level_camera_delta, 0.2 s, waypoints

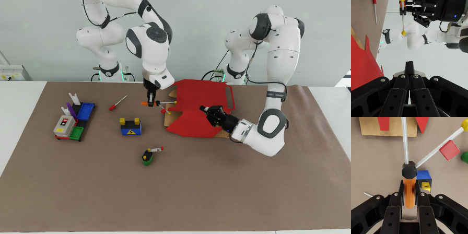R -81 720 616, -11 99 0, -1 -1 -100, 18. L 150 703 579, -81 0 59, 0 -100 0, 1. Camera 891, 3 80 60, 100 -4 0

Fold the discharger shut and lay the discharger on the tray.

R520487496501476502482 L477500481500495500501
